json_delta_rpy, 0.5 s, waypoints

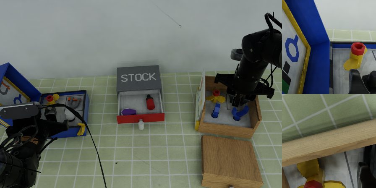R 465 -219 57, 16 -7 -98, -44 -90 -1, 20. L 419 313 81, 94 9 -34, 9 -100 0, 34. Camera 24 42 581, 67 2 -74, -1 -100 -4

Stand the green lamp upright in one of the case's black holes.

{"right": {"position": {"x": -54.5, "y": 7.4, "z": 70.5}, "rotation": {"roll": -1.6, "pitch": -8.2, "yaw": 20.9}, "grip": 0.19}, "left": {"position": {"x": 3.7, "y": 0.8, "z": -1.0}, "rotation": {"roll": -0.1, "pitch": 0.5, "yaw": -0.2}, "grip": 0.18}}
